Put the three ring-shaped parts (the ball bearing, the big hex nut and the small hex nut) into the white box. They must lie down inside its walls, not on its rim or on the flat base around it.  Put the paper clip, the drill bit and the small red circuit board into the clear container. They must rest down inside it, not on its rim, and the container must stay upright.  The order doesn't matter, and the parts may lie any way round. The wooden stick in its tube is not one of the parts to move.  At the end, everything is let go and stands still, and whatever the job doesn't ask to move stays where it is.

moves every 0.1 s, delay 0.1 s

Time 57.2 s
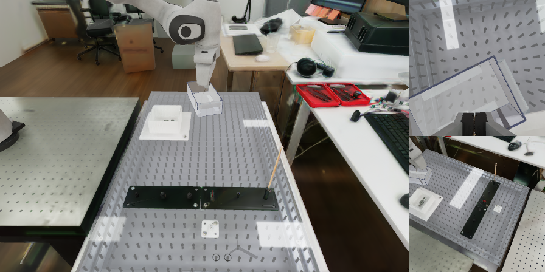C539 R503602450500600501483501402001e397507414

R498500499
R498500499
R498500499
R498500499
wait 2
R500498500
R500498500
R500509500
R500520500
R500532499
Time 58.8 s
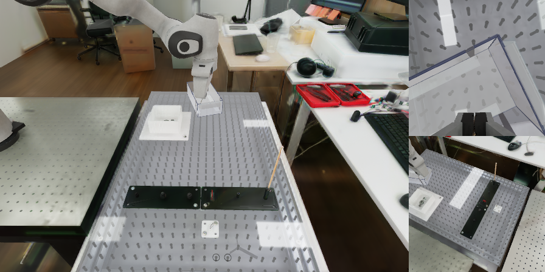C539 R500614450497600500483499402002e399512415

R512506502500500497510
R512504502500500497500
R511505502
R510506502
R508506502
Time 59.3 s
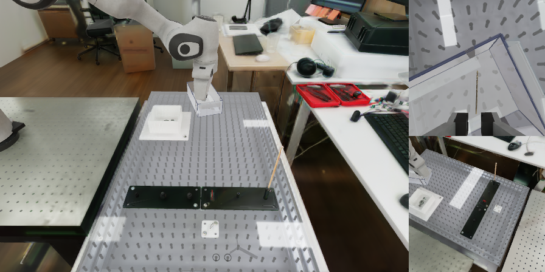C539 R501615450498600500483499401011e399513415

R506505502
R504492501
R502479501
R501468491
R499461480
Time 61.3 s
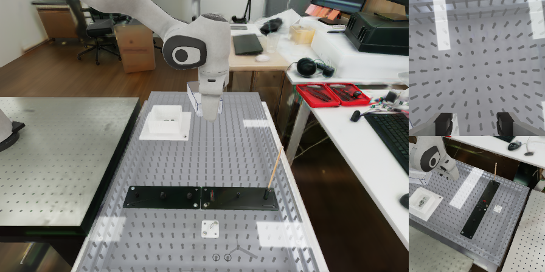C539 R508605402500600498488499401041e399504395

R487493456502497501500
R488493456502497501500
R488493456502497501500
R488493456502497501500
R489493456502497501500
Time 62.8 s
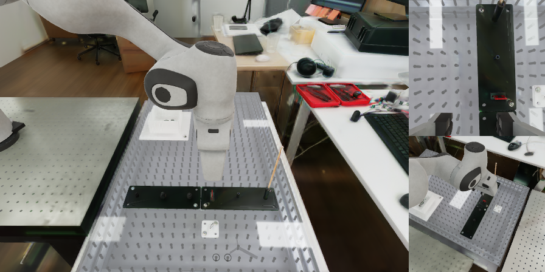C539 R507608349502600497496497400041e399508374

R498515476503498503500
R498518486503498502500
R499519494503499502500
R499519497503499502500
R499517498503499502500
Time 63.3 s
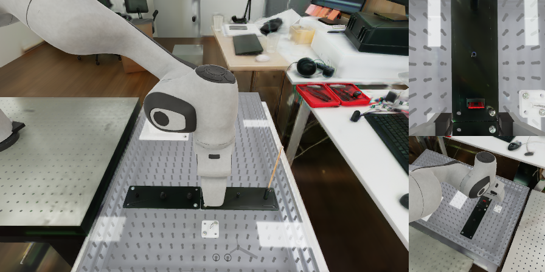C539 R507615341501600497498497400041e400516370

R498514498503499501500
R498511498503499501500
R498508498503499501500
R498507499503499501500
R498507499503500501500
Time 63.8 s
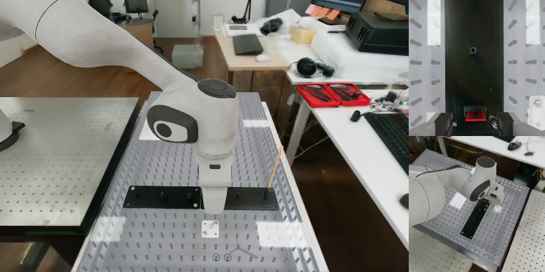C539 R507621340500600498499498400041e401521370

R498507499503500501500
R498506499503500501500
R498503499503500500500
R497500499503500500500
R497498499503500500500
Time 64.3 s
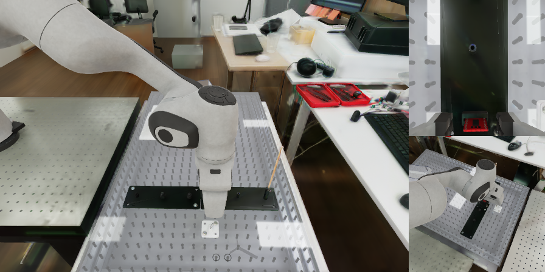C539 R507625340499600498499498400041e402524370

R498497499
R498497500
R498497500
R498497500503500500500
R498498501503500500500
R498498503
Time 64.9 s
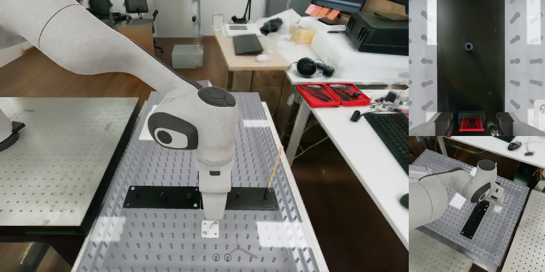C539 R507625339500600498499498400041e402524369

R499498504
R499498503
R498498502
R498498501
R498498500
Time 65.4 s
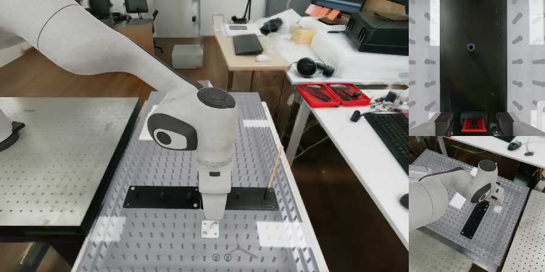C539 R507625340500600500499500400041e401524369

R497498500
R497499501
R497499501
R497500501
R498500501
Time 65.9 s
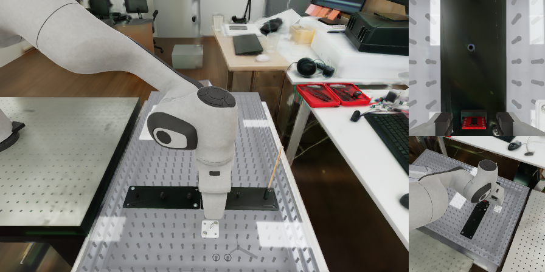C539 R507624340500600500499500400041e401523369

hold
hold
hold
hold
hold
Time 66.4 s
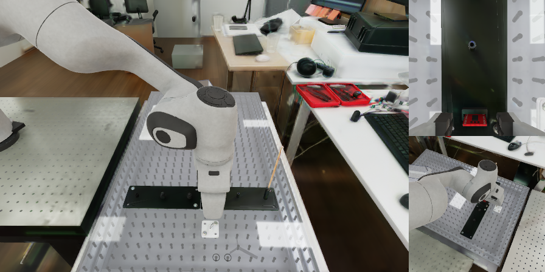C539 R506624340499600501499501400041e401523369

R501500500500500500494
R501500500500500500494
R501500500500500500487
R500500500500500500487
R500500499500500500494
R500501499500500500489
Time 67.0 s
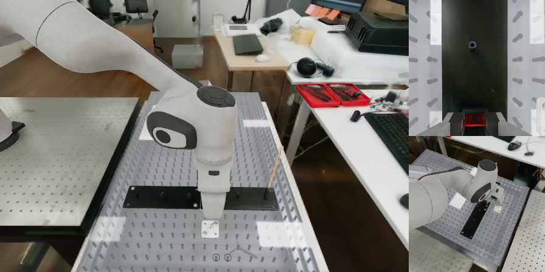C539 R506624340499600501499501400019e401523369

R500501499500500500489
R500501499500500500489
R500501499500500500494
R500501499500500500494
R500492499500500500494
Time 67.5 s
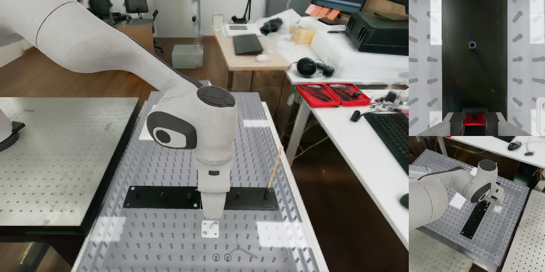C539 R506624340499600501499501400019e401522369

R500483500500500500504
R500467506
R500454514
R498452525
R495457535
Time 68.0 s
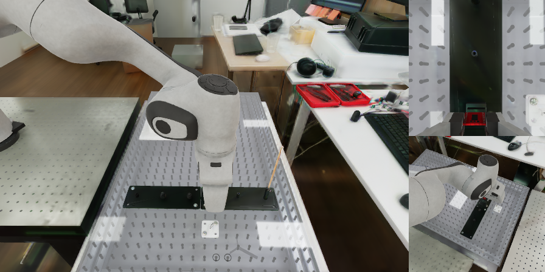C539 R507616341500600501499501400019e401518370

R493468543
R491477547
R491484548
R491487547
R492490546
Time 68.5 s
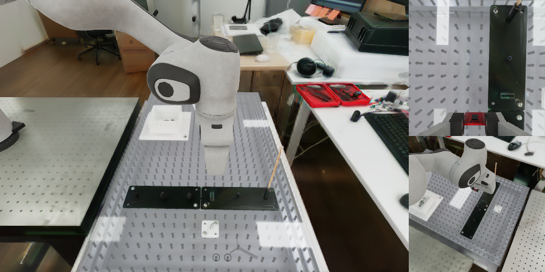C539 R507605357499600502501502400019e399507376

R493491546498503500500
R495493546498503499500
R496494546498502498500
R497496545498502498500
R497497544498502497500
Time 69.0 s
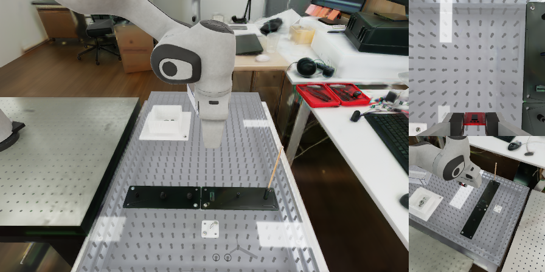C539 R505602375497600502501502400019e398501383

R498498544498503497500
R498499544498503497500
R498499545497503497500
R499499545497502497500
R499499545497502497500
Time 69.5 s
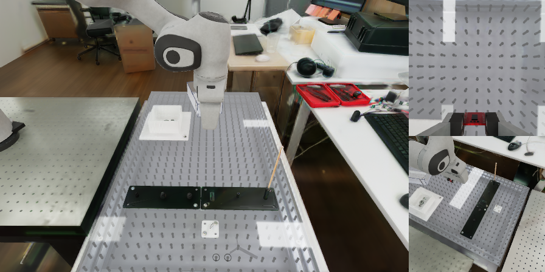C539 R503602392496600503501503400019e397499390

R500499544497502497500
R500499543497502497500
R500500543497502497500
R500500543497502496500
R501500543497502496500
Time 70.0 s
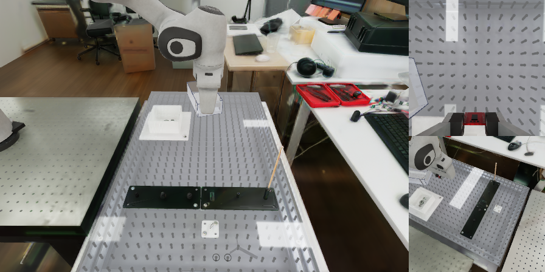C539 R502602410496600503501503400019e397498397

R502500543497502496500
R502500543497502496500
R504501544497502496500
R505501544497502496500
R507503544497502496500
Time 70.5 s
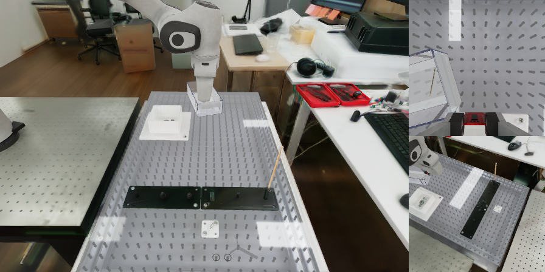C539 R500601428496600503500503400019e396498403

R508504544497502497500
R508507544497502497500
R509509543497502497500
R509509531496502498500
R509510527496502498500
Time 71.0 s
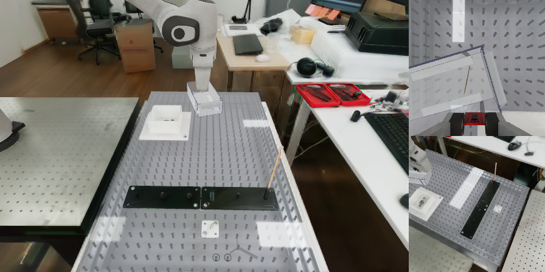C539 R498601445497600503500503400019e396500410

R510510522496502498500
R510510521497501498500
R510509519497501498500
R509508513497502498500
R509509511496502498500
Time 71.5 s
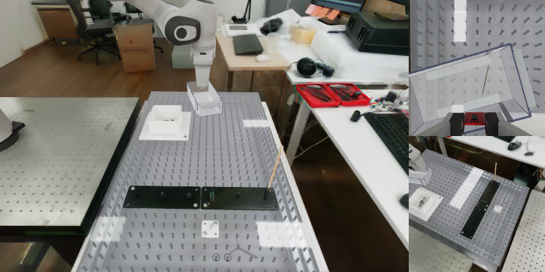C539 R498603453497600503500503400019e396504414

R509510509496502498500
R509511509496502498500
R508511509496502498500
R508512509497501497500
R508511509497501497500
